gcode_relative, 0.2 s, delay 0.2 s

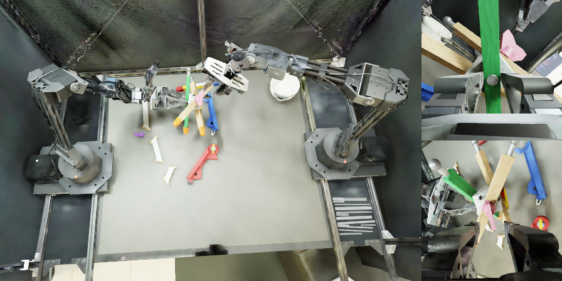R 174 -13 244, 6 50 -87, -28 -82 -49, 29. L 191 75 154, -17 -98 5, -72 16 67, 20. Camera -283 1 1022, 34 -1 -94, -5 -100 -1

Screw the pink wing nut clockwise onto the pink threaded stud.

T1 G91 G1 X0.7 Y-7.9 Z3.1 A-0.9 B-0.3 C0.6 S42.4
T2 G91 G1 X-0.7 Y5.7 Z2.1 A-1.0 B-7.3 C1.9 S0.0
